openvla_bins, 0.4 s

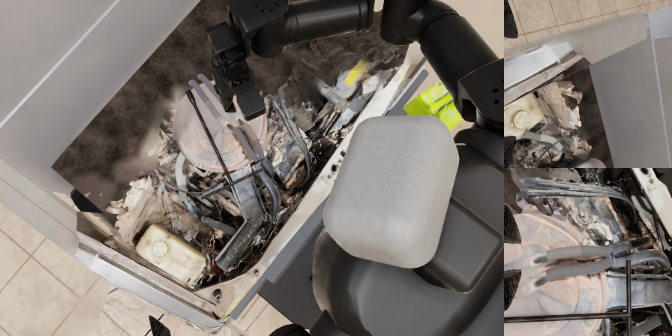R -30 -155 1012, 8 30 95, -90 42 -6, 26. L -257 326 841, -38 -63 68, 88 -46 6, 92. Camera 1210, 0 -16 -99

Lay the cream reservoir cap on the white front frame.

131 126 127 128 128 128 73 128 128 128 128 128 128 255
